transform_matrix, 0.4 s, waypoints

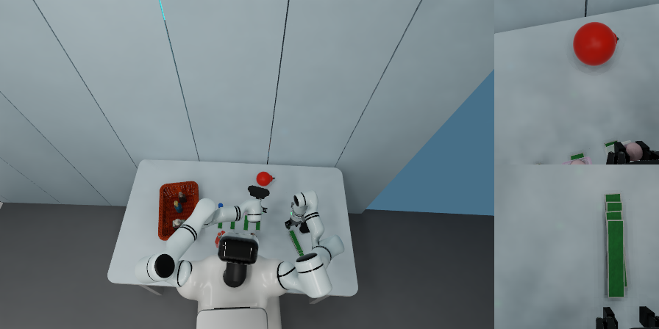R 322 -265 62, 0 -1 -100, -35 94 -1, 35. L 402 -94 92, 43 -10 -90, -24 -97 0, 19. Camera -183 -34 1470, 52 0 -85, 2 -100 1
right matrix: -0.937 -0.348 0.003 0.322 -0.348 0.937 -0.008 -0.265 0.000 -0.009 -1.000 0.062; gripper: 0.035
left matrix: 0.870 -0.238 0.432 0.402 -0.215 -0.971 -0.103 -0.094 0.444 -0.004 -0.896 0.092; gripper: 0.019

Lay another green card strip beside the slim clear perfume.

right matrix: -0.934 -0.357 0.005 0.315 -0.357 0.934 -0.001 -0.266 -0.004 -0.003 -1.000 0.019; gripper: 0.036
left matrix: 0.870 -0.239 0.431 0.397 -0.215 -0.971 -0.104 -0.094 0.443 -0.002 -0.897 0.104; gripper: 0.031
